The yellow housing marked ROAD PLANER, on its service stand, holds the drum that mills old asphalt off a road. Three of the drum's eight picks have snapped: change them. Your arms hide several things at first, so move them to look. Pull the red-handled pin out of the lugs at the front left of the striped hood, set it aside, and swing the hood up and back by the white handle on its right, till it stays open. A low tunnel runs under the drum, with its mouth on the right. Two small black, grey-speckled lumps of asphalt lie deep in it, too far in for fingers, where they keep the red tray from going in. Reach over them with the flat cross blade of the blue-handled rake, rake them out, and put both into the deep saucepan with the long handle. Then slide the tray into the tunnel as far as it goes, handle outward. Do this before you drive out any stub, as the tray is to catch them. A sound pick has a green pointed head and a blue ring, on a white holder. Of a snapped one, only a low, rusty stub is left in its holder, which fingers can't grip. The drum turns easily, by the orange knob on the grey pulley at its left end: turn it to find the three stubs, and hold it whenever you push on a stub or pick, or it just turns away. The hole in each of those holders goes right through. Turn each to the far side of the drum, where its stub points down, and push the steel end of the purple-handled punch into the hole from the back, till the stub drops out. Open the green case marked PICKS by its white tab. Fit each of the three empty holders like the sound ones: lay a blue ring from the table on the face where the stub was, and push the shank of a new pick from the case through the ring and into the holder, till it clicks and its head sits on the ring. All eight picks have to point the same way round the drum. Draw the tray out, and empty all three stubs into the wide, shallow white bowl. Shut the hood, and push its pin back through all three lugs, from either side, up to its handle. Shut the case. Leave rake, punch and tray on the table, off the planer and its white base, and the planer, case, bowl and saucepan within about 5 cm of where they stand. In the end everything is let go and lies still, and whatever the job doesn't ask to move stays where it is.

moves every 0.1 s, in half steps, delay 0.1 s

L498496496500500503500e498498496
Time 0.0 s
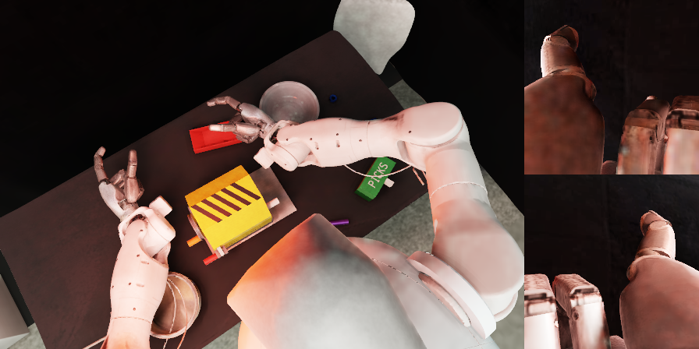C574 R471716347402499482515443419094e588672318 L418714324519484597418552524098e439686199

L490488487501504508500e493494486
L482478472503508515500e486488470
L476468457502510523500e482482456
L474460444500514531500e478474442
L474460431499516536500e478466432
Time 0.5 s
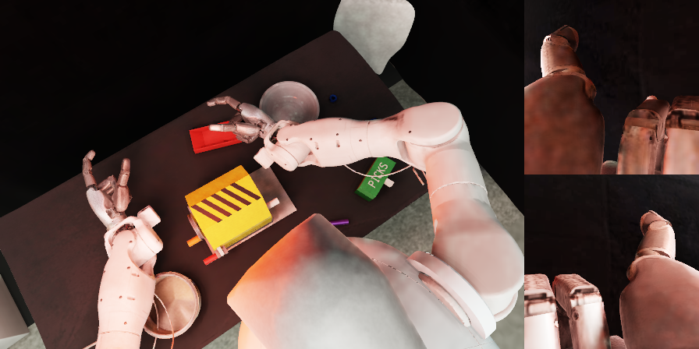C574 R471716347402499482515443419094e588672318 L414706315530487595413537532098e436682190

L479460420495520540500e479460422
L485460412491522545500e483452415
L491468401484524547500e489446410
L496476392480526549500e498440407
L499488387474524549500e508434407
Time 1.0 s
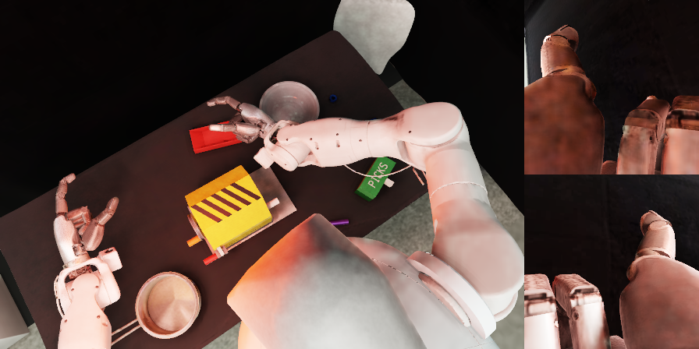C574 R471716347402499482515443419094e588672318 L412697290551515585414503551098e433669168

L502498382469524550500e516430409
L502506376463522550500e525428414
L502512374460520547500e533428418
L496518374457518542500e539432428
L494516377457514539500e543436437
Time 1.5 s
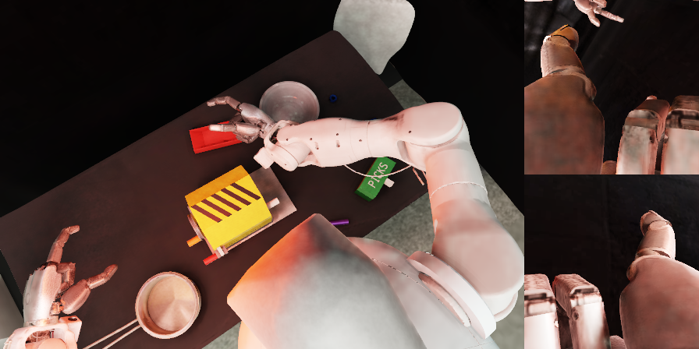C574 R471716347402499482515443419094e588672318 L413700257549565558430490571098e439651146

L492518381458510535500e545436446
L492516389460508532500e544444456
L490510403464506527500e541454464
L490506421470504520500e535464474
L492504441480502515500e525472482
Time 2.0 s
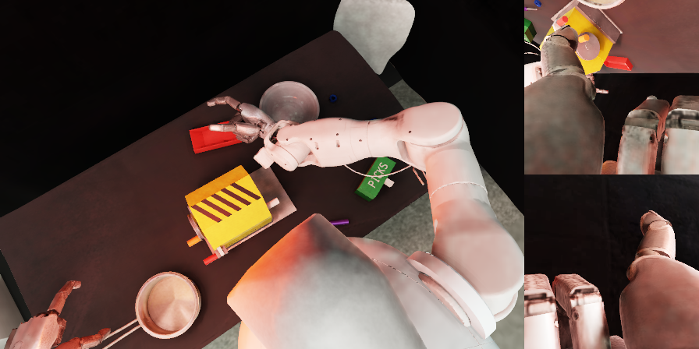C574 R471716347402499482515443419094e588672318 L411703229530592526438498579098e449638135

L497502466488500508500e516484490
L499500489e505494497
hold
hold
hold
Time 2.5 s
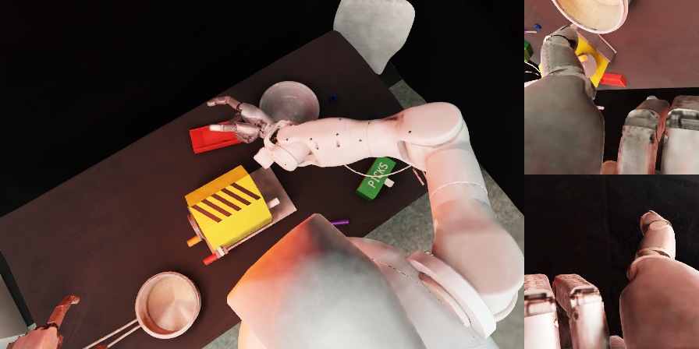C574 R471716347402499482515443419094e590672317 L411703225527594521438500579098e452634133

hold
R506500502e506500500
R524496512504500501500e521500497
R550494524509502502500e542500493
R575492535513502500500e563498490
R597486540520502498500e579492483
R616482542524502497500e592484478
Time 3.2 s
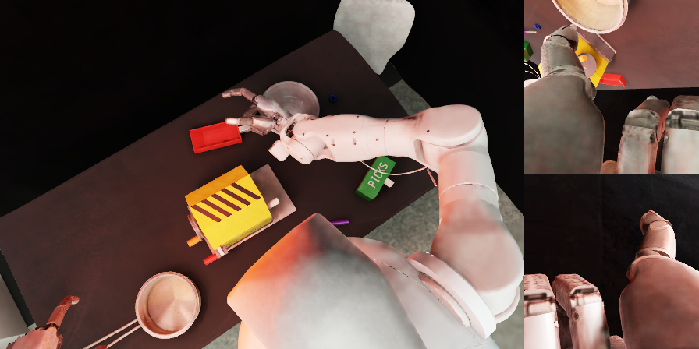C574 R487714354401500483515452413094e602670315 L411703225527594521438500579098e452634133

R630476538528498492500e597472472
R640470532534496484500e601458464
R643466523539494478500e599444460
R640464510542488472500e590428455
R633462497542482465500e578414453
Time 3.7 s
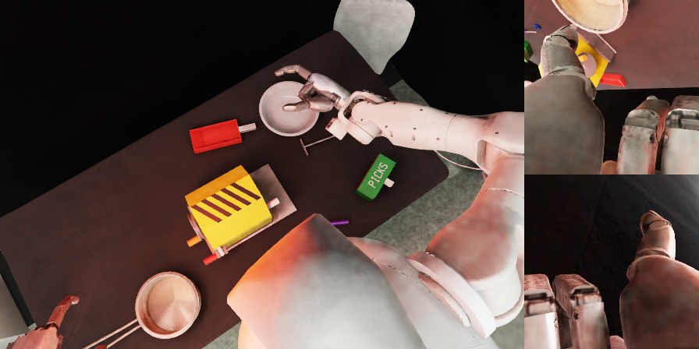C574 R523705360405522480516482403094e626657305 L411703225527594521438500579098e452634133

R622462488543478458500e565404453
R609464479540474453500e549396455
R594466472538472448500e530394458
R581474469535470446500e511390465
R571488463529466444500e495394472
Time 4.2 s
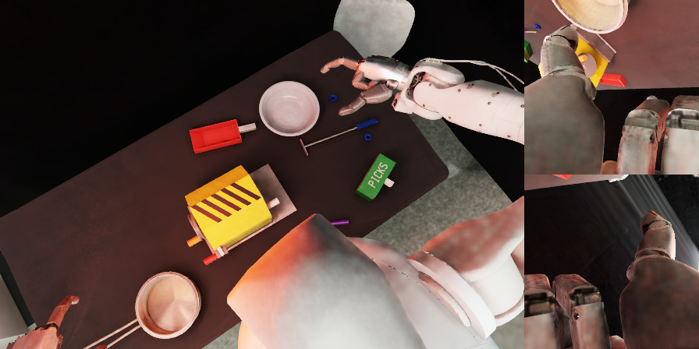C574 R551696354433570475540506408094e638632294 L411703225527594521438500579098e452634133

R558488468524468450500e487408476
R547492472520472454500e481424482
R536494478517478462500e479438485
R526496485510484472500e481456492
R515498492504490483500e488476495
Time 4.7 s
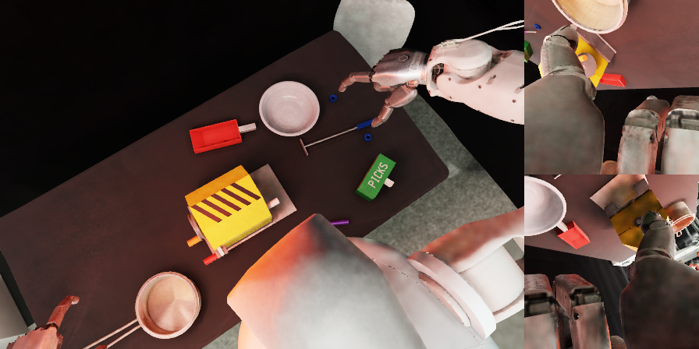C574 R562693347471593478562501422094e635613290 L411703225527594521438500579098e452634133

R505500497501496493500e496492499
hold
hold
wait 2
R502510510500502500500e500508506
R507540532502510501500e505534522
